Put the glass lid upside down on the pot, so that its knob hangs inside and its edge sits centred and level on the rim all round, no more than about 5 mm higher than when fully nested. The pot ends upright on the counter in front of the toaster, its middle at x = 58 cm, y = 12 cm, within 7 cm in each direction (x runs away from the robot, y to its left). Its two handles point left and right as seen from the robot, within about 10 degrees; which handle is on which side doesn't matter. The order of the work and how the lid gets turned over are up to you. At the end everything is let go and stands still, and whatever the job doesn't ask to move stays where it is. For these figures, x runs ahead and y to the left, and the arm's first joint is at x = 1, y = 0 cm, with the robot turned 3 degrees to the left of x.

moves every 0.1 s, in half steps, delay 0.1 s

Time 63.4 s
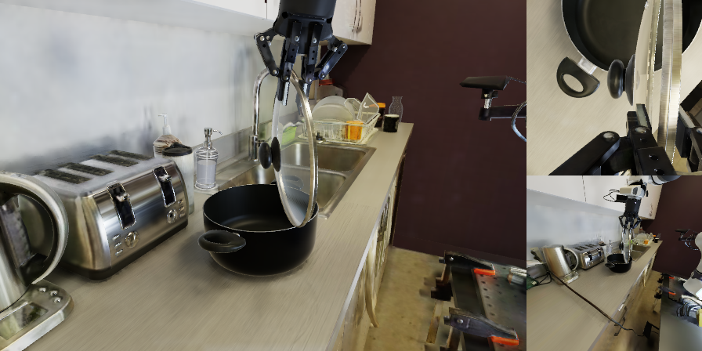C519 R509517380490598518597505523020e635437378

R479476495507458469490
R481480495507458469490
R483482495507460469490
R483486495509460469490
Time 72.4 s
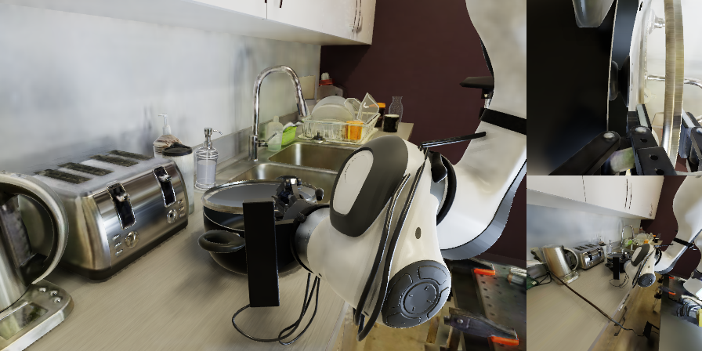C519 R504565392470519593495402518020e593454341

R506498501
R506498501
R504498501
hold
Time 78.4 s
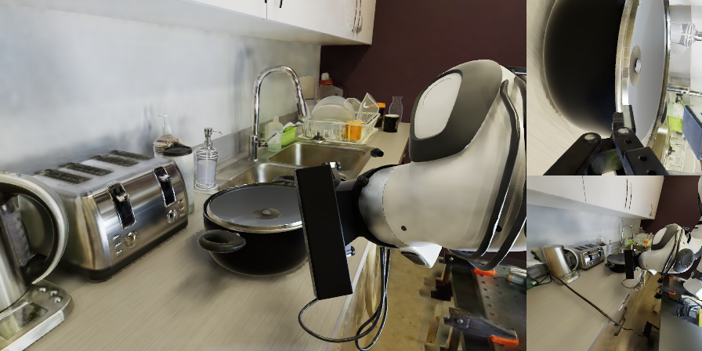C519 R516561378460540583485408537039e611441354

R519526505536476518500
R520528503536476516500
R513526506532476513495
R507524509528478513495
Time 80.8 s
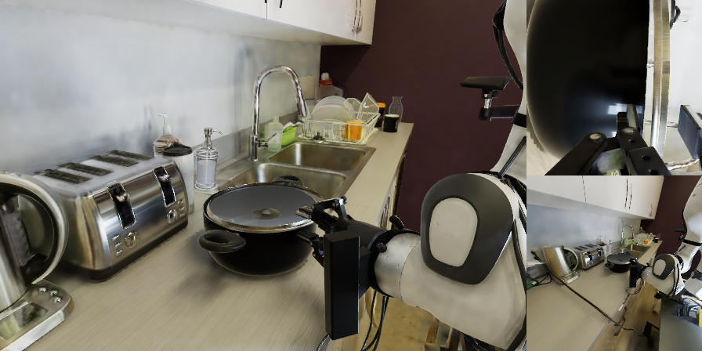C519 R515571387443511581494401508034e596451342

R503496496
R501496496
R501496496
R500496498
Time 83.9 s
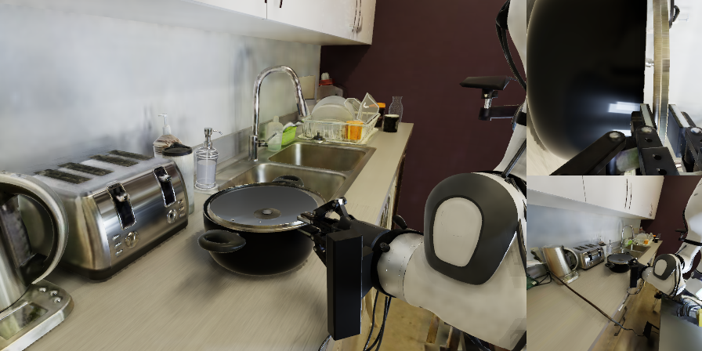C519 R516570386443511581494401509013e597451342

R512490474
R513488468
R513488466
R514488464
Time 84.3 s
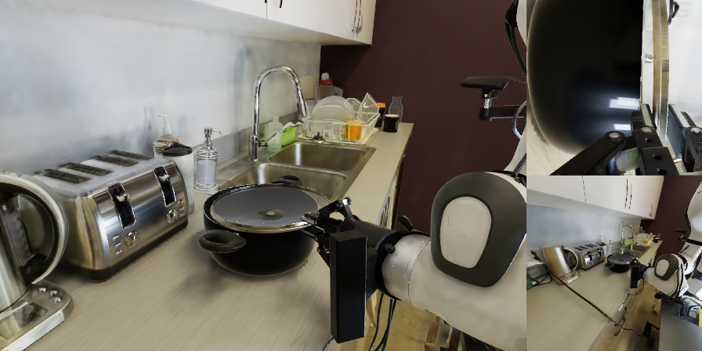C519 R518569384444511582495401510014e598450342

R511490471502494498490
R508492477504494499490
R504494484504496499490
R502496488504496499490
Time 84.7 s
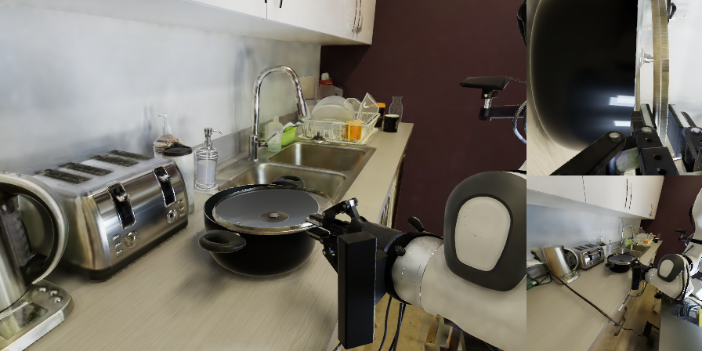C519 R519568381444511582495401510014e599450342

R502496490504496499490
R500496490504496499490
R499496492504496499490
R499496492
R499496494502496498537
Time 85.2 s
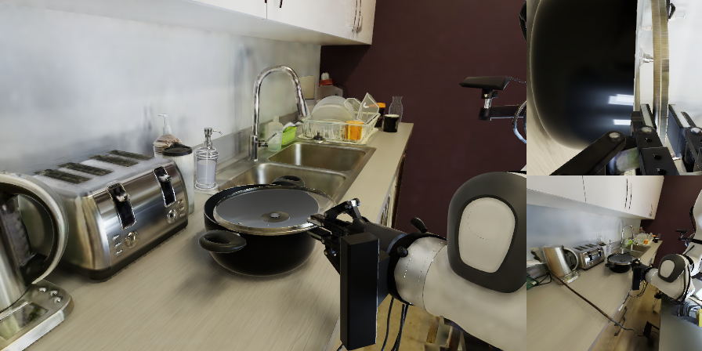C519 R520568380444511582495401510014e600450341

R497498495502496498537
R496498497500498500537
R496504499498498500527
R498508502498500498514
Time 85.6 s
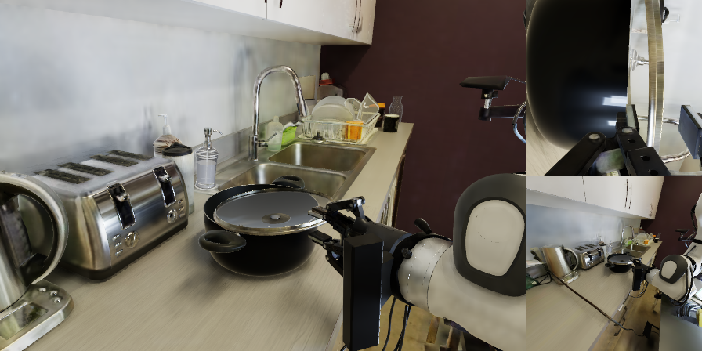C519 R520567379443509582495400507041e600449341

R499510504
R499510504
R499510504
R497508504
R497508504
R497508504
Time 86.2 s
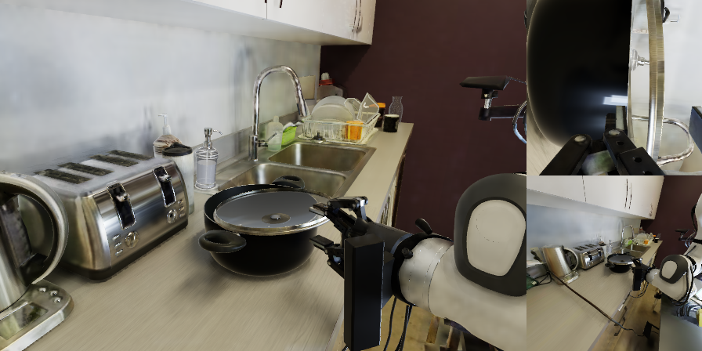C519 R520567379443509581494400507050e600449341

R495506503
R495504503
R490504511498498500500
R487506516
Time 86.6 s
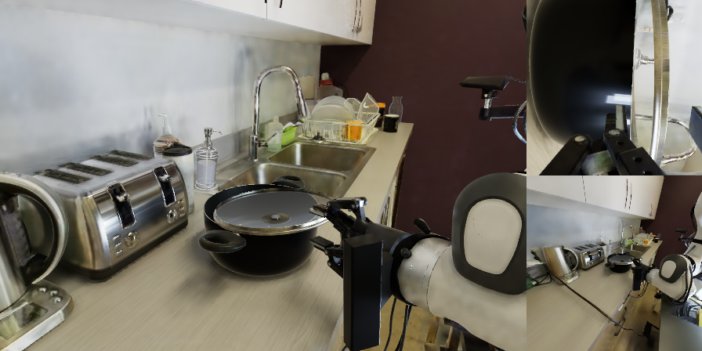C519 R520568380443511582494401508050e600449341

R484508522496498499500
R489506519
R489504517
R490502513498498500500
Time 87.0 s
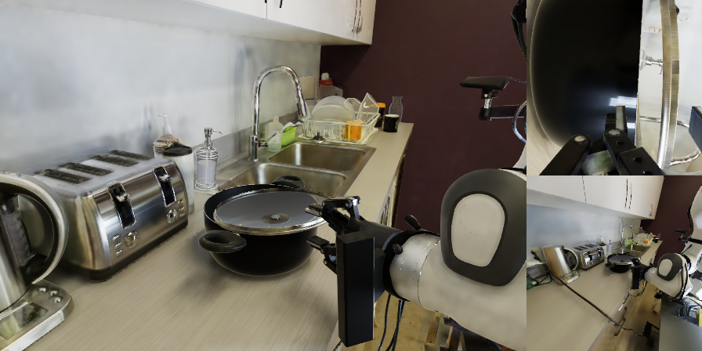C519 R519569382443512581492401510050e599449343

R488504512
R488504514496498499500
R490504515
R490500511
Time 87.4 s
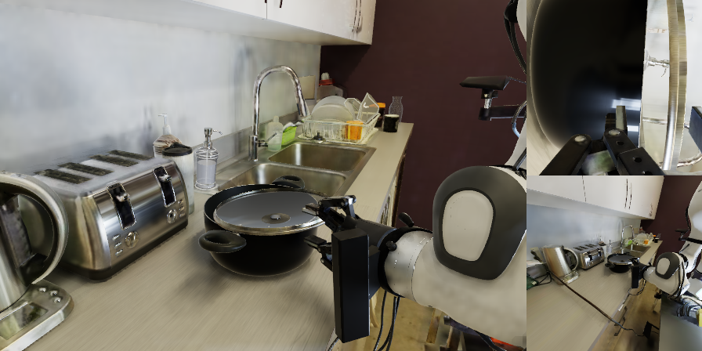C519 R518570384443514581491401511050e599449343

R493498505
R494496501
R494496497
R494496497
R494496497
R494496499
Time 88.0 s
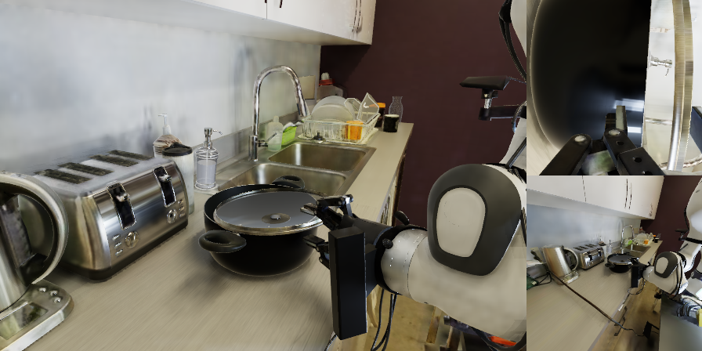C519 R517570386443514581491401511050e598449344

R496496499
R498496500
hold
hold
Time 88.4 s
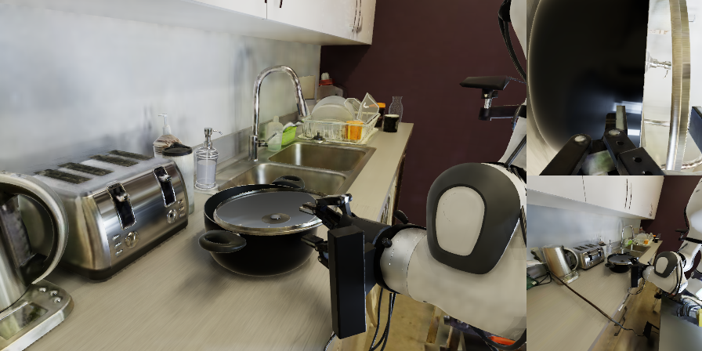C519 R517570386443514581491401511050e598449344

hold
hold
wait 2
R500502500500500500460
R500502498500500500460
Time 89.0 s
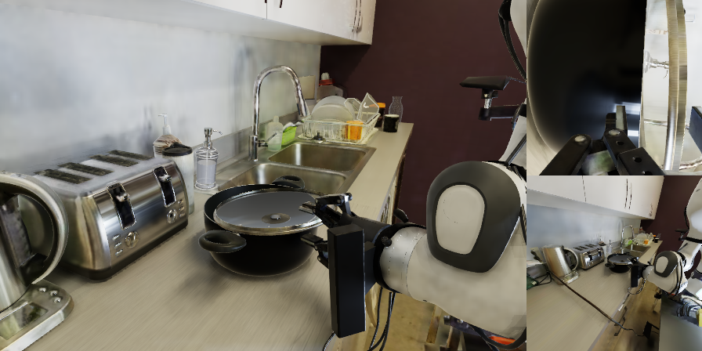C519 R516570385443514581492401512049e599449344

R500502498500500500460
R500500500502500500466
R502504498500500500479
R502504498500500500479
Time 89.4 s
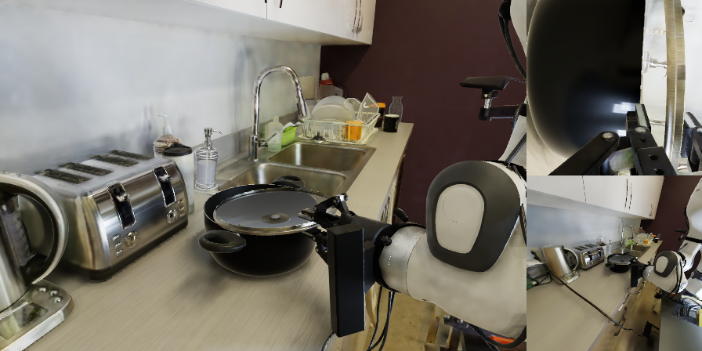C519 R516570386443514581492401512021e599449345

R502504498500500500479
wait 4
R502482498
R502460498
R502438498
R502418498
R495400503502506498490
R490388511504510499490
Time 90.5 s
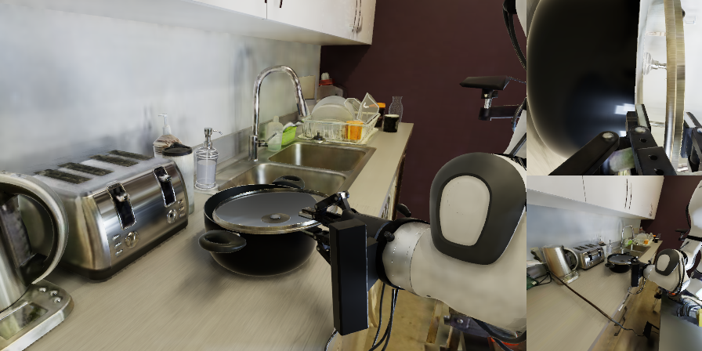C519 R516567384442516580492401514021e601447346

R481388515502520498490
R477394521500528498490
R466400521501536496490
R455404519501538496490
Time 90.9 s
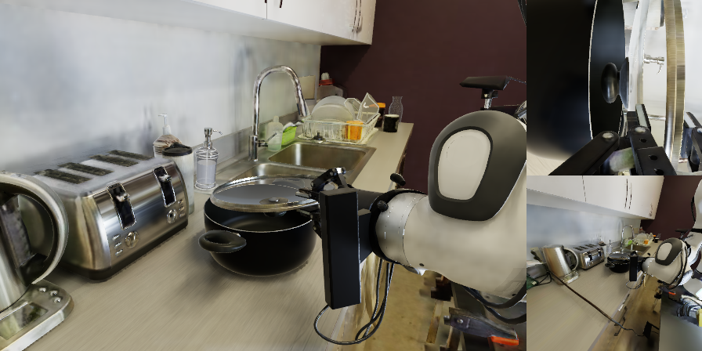C519 R514558384447518583492402517021e608443352

R448408520501542496490
R446410522501542494490
R458426522505532495490
R471446520507522495490
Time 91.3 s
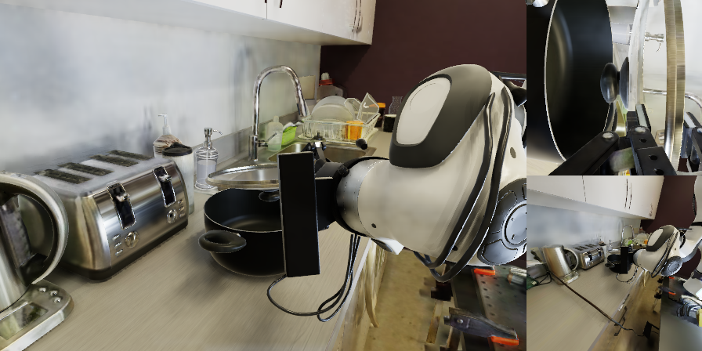C519 R509549385462524589493403523021e608443353

R483464518511516496490
R493474517511512496490
R494474515511512496490
R492472515510510498490
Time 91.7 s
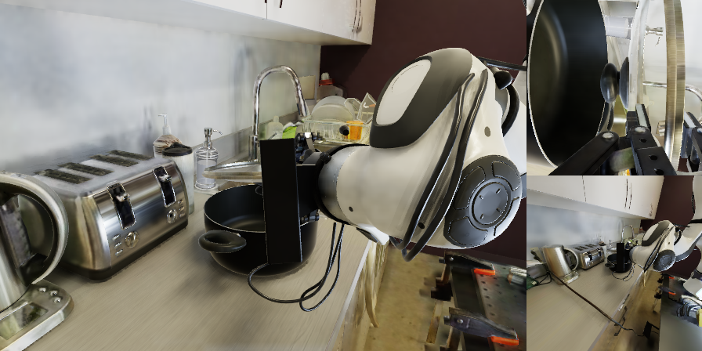C519 R507547385465524591494403524021e608443353

R490472513509508497490
R491480507506506499490
R495490503
R500496498
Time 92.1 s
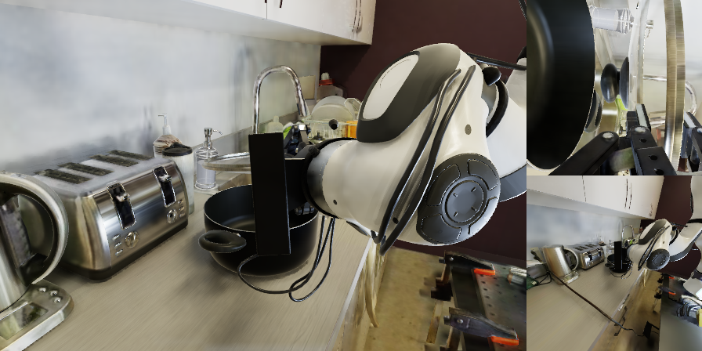C519 R506543387469521593494402520021e606444352

R503502496
R504502499
hold
hold
